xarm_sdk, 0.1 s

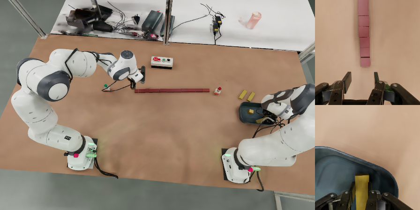R 298 -771 24, -11 -5 -99, -93 -35 12, 27. L 459 218 97, 0 0 -100, -100 -9 0, 48. Camera -141 14 1178, 39 1 -92, 8 -100 2
right.set_servo_cartesian([297.7, -771.3, 24.2, 172.9, -0.2, -69.0])
right.set_gripper_position(265)
left.set_servo_cartesian([459.5, 217.5, 96.9, 180.0, 0.0, -84.9])
left.set_gripper_position(460)

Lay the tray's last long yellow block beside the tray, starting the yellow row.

right.set_servo_cartesian([297.0, -767.5, 31.0, 173.0, 0.0, -69.0])
right.set_gripper_position(0)
left.set_servo_cartesian([459.5, 217.3, 96.9, 180.0, 0.0, -84.9])
